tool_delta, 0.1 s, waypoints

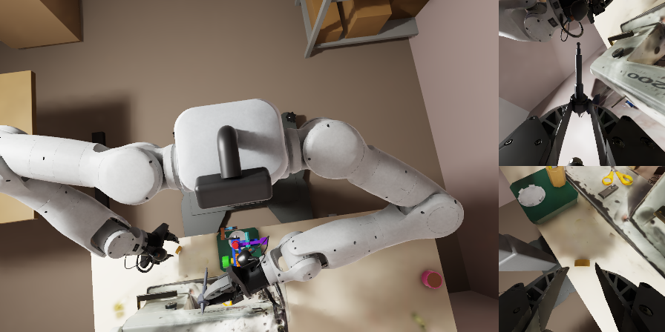R -258 1021 -128, 44 87 -22, -46 1 -89, 50. L -108 748 -214, -91 6 -42, 33 74 -59, 28. Camera 1047, 0 99 16, 100 0 0

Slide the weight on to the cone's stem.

R499502523500500500499 L500500499500500500472
